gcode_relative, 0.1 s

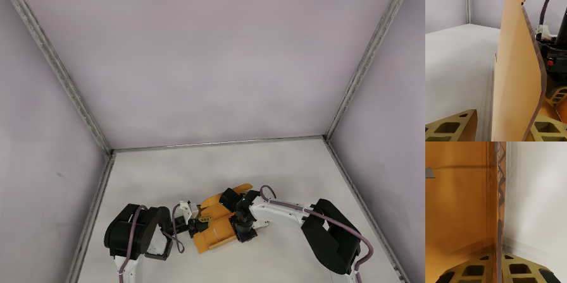R 265 -35 15, -4 8 -100, -94 -33 1, 1. L 333 80 67, 31 -95 -9, -94 -32 11, 29. Camera -41 63 884, 68 -2 -73, -7 -100 -3

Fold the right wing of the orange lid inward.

T1 G91 G1 X0.0 Y0.0 Z0.0 A0.0 B0.0 C0.0 S0.0
T2 G91 G1 X-3.6 Y11.7 Z-0.2 A0.0 B0.0 C0.2 S29.7
